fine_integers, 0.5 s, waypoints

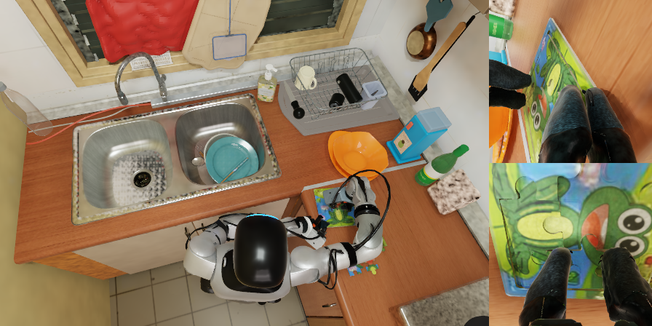R 260 -323 26, -3 0 -100, 99 16 -3, 22. L 186 -262 13, 22 -88 -43, -47 29 -83, 0. Camera -118 26 1010, 47 2 -88, 7 -100 2
25967,-32264,2642,-20243,-23710,243,2240,18579,-26234,1304,8146,-24530,16347,0

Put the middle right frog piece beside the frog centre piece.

26478,-32101,2131,-20037,-24085,73,2192,19137,-24669,-1171,8850,-25235,15108,0
